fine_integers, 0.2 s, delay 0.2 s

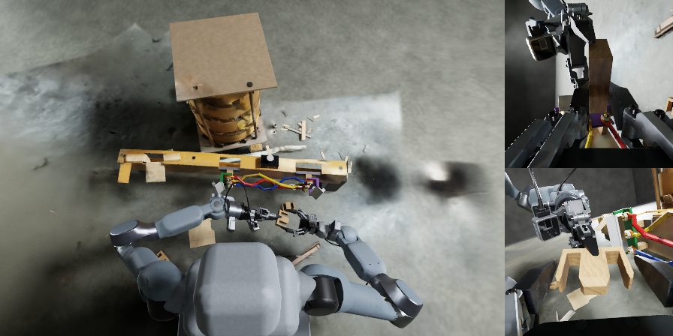R 273 -179 341, 29 96 3, 94 -28 -21, 86. L 276 -159 340, -8 -94 -33, -12 34 -93, 20. Camera 57 -22 1546, 36 -2 -93, -2 -100 1
27260,-17923,34113,-14631,-8631,-12851,8618,27650,-15910,33953,759,-24549,17266,1978

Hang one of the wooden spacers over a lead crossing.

26159,-21703,33831,-14686,-8690,-12829,8646,27826,-15738,34062,709,-24605,17250,628
